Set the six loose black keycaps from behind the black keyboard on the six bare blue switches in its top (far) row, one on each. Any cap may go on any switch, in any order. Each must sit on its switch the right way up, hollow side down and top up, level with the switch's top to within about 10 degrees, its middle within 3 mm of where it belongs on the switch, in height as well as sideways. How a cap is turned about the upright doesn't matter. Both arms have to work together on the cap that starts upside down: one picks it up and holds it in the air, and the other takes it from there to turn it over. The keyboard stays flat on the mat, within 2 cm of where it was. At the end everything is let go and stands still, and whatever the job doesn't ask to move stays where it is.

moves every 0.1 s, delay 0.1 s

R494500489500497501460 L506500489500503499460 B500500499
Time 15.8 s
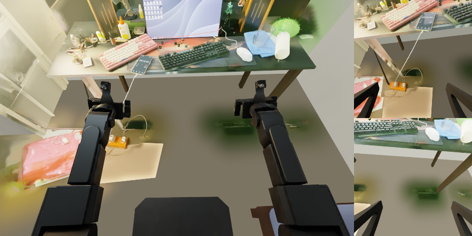C559 R576627351508553584599485500099e584604233 L438628350490554584599515502099e434603232

R490500478500494502460 L513501476500507498460
R487500467500491503460 L515499466501509498460
R488503462500490502465 L513499463501510499466
R490499464501490501481 L514495465501510498481
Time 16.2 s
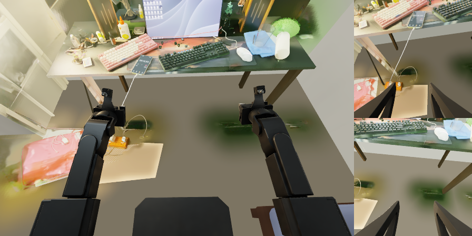C559 R571627343498553585599489509042e585604226 L443629342500554584599511493042e433603225

R492498476500493501494 L510495476501506499495
R492498476500494501500 L512495476501507499500
R487497472501491502500 L517496470501510498500
R486500463500490502500 L517498462501510499500
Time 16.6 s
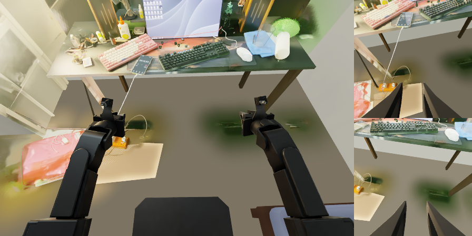C559 R566626333487551585598492520028e589602216 L448627332511552585598508483029e430602215

R493503472499493500500 L511500472500507499500
R492499475500493501500 L514497475501508498500
R487497472501491502500 L516495472502509498500
R486500463500490502500 L517497463500510498500
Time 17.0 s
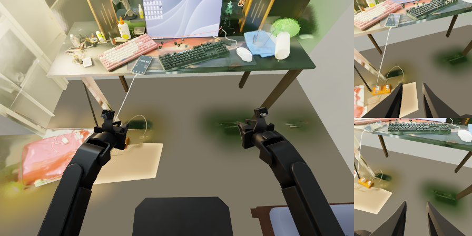C559 R561625322476550583595494531028e593599207 L453626322521550584596506472029e427599206

R491503472499493501500 L513501471499508499500
R491500475499493501500 L512498475501508499500
R488498475501492502500 L515496474501508498500
R490501471500492501500 L515498470499508499500
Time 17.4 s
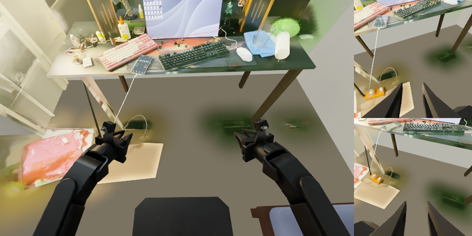C559 R556625312466548581591497541028e597595200 L459626312531548582593504462029e424596198

R492504474498493500500 L514500474499507499500
R494500482499495501500 L510497482501506499500
R495499486500496501500 L508498485501505499500
R496501486500496501500 L507500485500504499500
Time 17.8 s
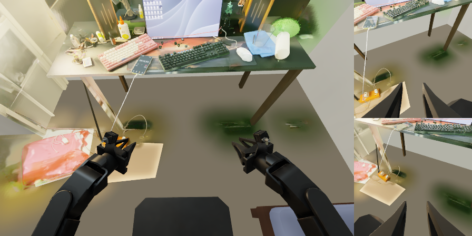C559 R553625304458547578588498548028e599592195 L463625304539548579589502455029e422593193

R497502487499497500500 L507500486499504499500
R498502489499497500500 L506499488499504499500
R497501490 L505499489500503500500
R498501490499498500500 L506499489500503500500
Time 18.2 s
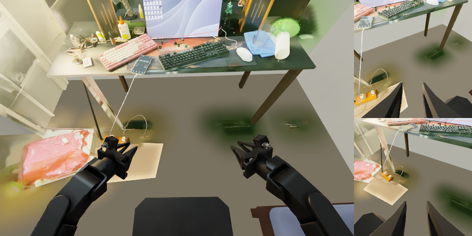C559 R551625301455546576586499551028e601591193 L464625301542547578588501452029e420591190

R497502489499497500500 L507500488500503500500
R498502491 L505499491
R500502494 L503500493
R500501495 L502500495
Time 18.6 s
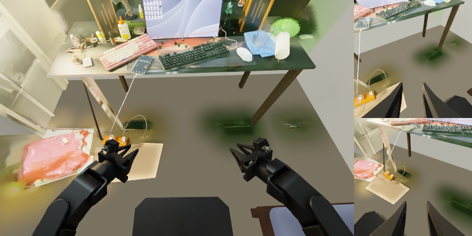C559 R550625299453546575585499553028e601590192 L466625298544546577587500451029e420590189

R500501495 L502500495
R501502495 L502500495
R501502496 L502501496
R501502497 L501500499
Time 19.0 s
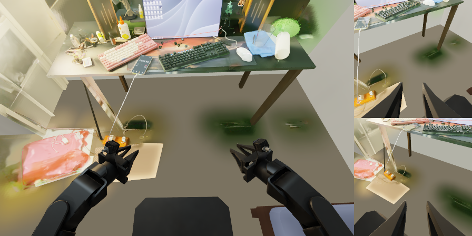C559 R550625298453547575585499553028e602589192 L466625297544547577587501450029e420590188

hold
hold
hold
B505500500
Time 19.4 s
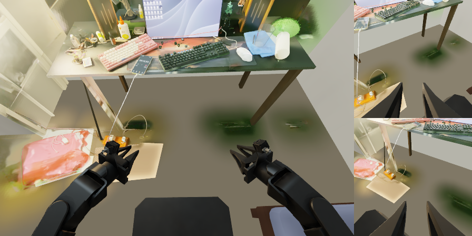C559 R550625298453547575584499554028e602589192 L466625297544546577586501450029e420590189

B510500500
B515500500
B518500500
B520500500
B520500500
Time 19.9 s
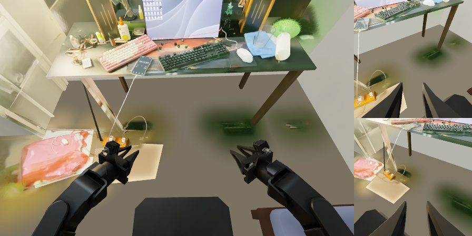C559 R547626298454547575585499553028e598590192 L464626299545547576586501449029e416591191

B521500500
B521501500
B521501500
B521501500
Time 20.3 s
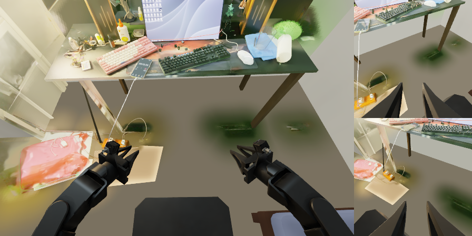C559 R548629297453547575585499553028e599593191 L464629298545547576586501449029e417594189

B520501500
B520501500
B520501500
B520501500
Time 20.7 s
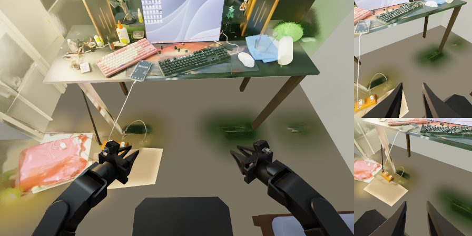C559 R546627296453547575585499553028e597591190 L462627297545547576586501449029e415592188

B521501500
B521501500
B521501500
B521501500
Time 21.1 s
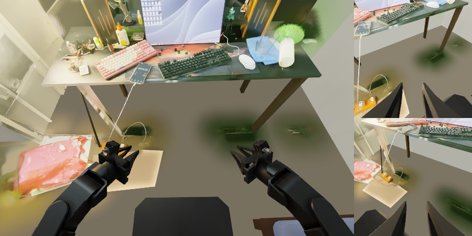C559 R549630302453547575584499554028e601594196 L466630302545547577586501449029e419595193

B521501500
B520502500
B520502500
B520502500
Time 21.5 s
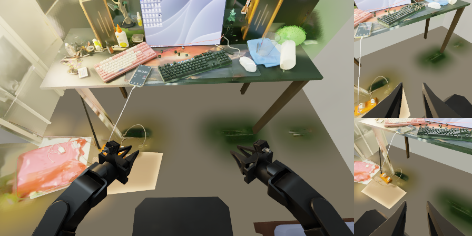C560 R546629295453547575584499554028e599593189 L463629295544546577586501450029e416594186

B520501500
B521501500
B521501500
B521501500
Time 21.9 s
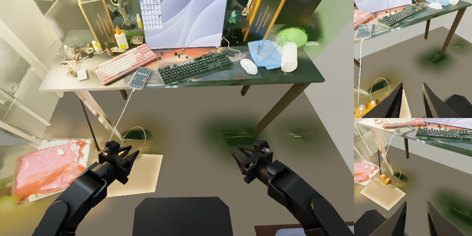C558 R549626300453547575585499553028e600590193 L465626300545546576586501449029e418591191

B521501500
B521501500
B521502500
B520502500
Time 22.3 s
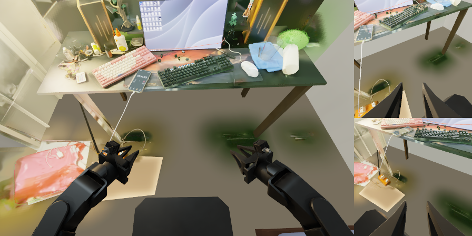C559 R547632299453547574584499554028e599596193 L464632298544546577586501450029e417596189

B520502500
B520502500
B520501500
B521501500
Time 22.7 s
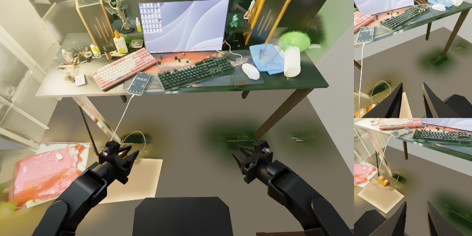C559 R546631300452547574584499554028e598595195 L462631300544546577587501450029e416596191

B521501500
B521501500
B521501500
B521501500
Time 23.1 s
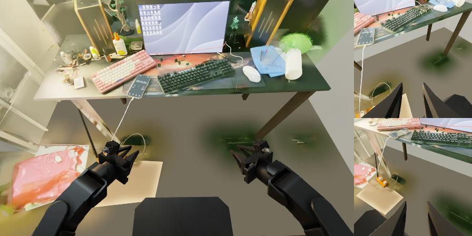C559 R549627293453547574584499554028e601591187 L465627292544546577586501450029e418592183

B520502500
B520502500
B520502500
B521501500
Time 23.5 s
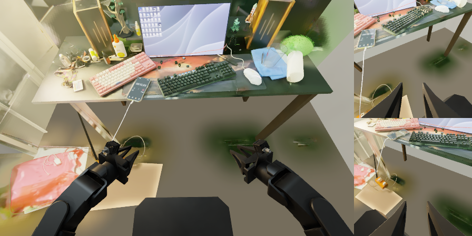C559 R547631297453547575584499554028e599594190 L464630297545546576586501449029e416595188

B521501500
B521501499
B521501500
B521501500
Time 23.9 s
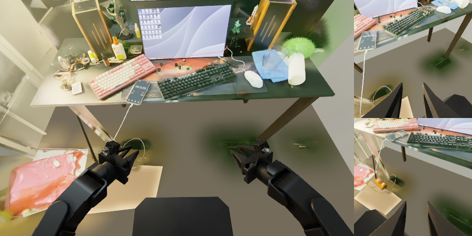C559 R547628295453547575584499554028e598592188 L463628295545546577586501449029e416593186

B520502500
B520502500
B520502500
B520501500
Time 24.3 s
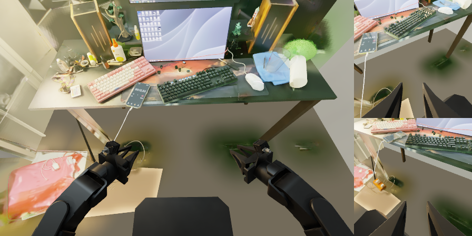C559 R545629296454547575585499553028e596593189 L462628297545546576586501448029e414593189

B521501500
B521501500
B521501500
B521501500
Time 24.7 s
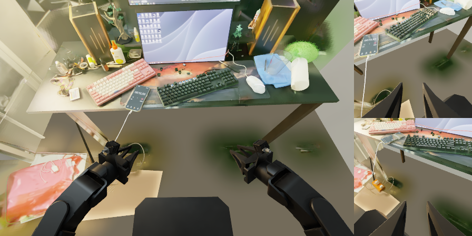C559 R548628295453547575585499553028e600592189 L465628295545546576586501449029e417593187

B521502500
B521502500
B520502500
B520501500
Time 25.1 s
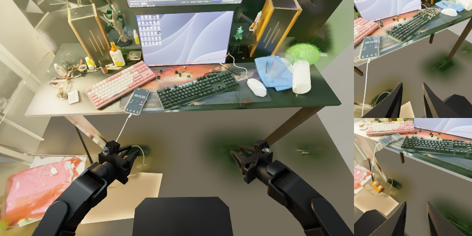C558 R549626297453547575584499554028e600590191 L465626297545546577586501449029e418591188

B520501500
B520501500
B521501500
B521501500
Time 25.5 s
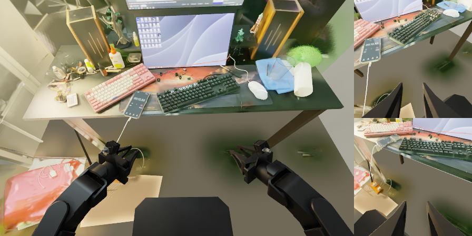C559 R549628297453547575584499554028e600592191 L465628297544546577586501449029e418593188

B521501500
B521502500
B521502500
B520502500
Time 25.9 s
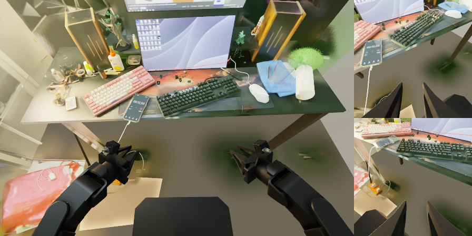C559 R547629296453547575585499553028e598592190 L463628296545546576586501449029e416593188

B520502500
B520501500
B520501500
B521501500
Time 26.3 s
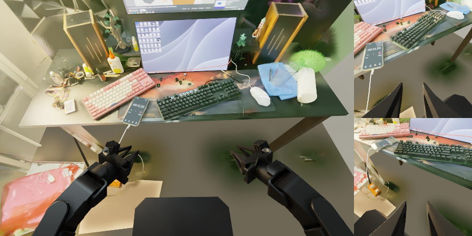C559 R548628296453547575585499553028e599592190 L464627297545546576586501449029e417592188

B521501500
B521501500
B521501499
B521502500
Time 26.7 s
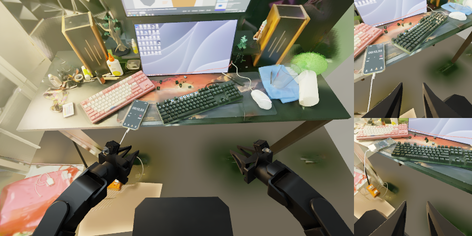C558 R548626297453547575585499553028e599590190 L464625298545546576586501449029e416590189

B521502500
B521502500
B521502500
B520501500
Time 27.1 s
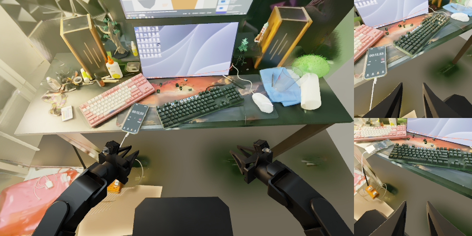C559 R547627296453547575585499553028e599591189 L464627296545546576586501449029e416592187

B520501500
B520501500
B520501500
B521501500
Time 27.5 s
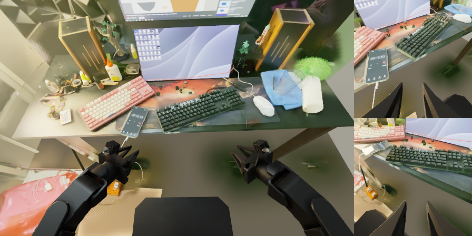C558 R548628298452547574584499555028e601592192 L464627297544546577587501450029e418592188

B521501500
B521502500
B521502500
B521502500
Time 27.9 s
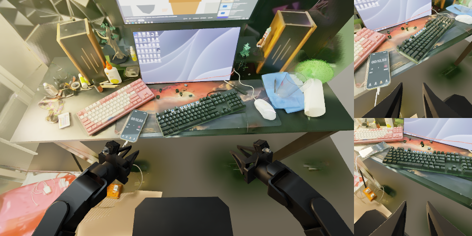C559 R547629298452547574584499554028e600593193 L464628298544546577587501450029e418593189

B520501500
B520501500
B520501500
B521501500
